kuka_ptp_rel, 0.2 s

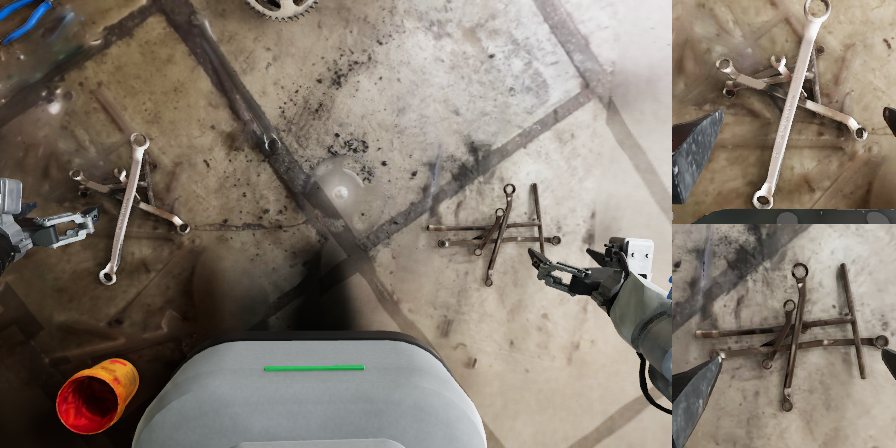R joints -123 37 50 121 66 -40 16, 233 -408 206, 36 0 -93, 1 -100 0, 101. L joints 106 -28 -36 -117 -78 41 -27, 296 383 202, 36 -1 -93, -1 -100 1, 98. Camera 297 3 789, -4 -6 -100, 1 -100 6

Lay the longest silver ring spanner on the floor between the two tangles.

L: PTP_REL {A1 -0.73, A2 6.18, A3 5.88, A4 3.10, A5 0.84, A6 -5.69, A7 4.73}
L: GRIP(78.5)
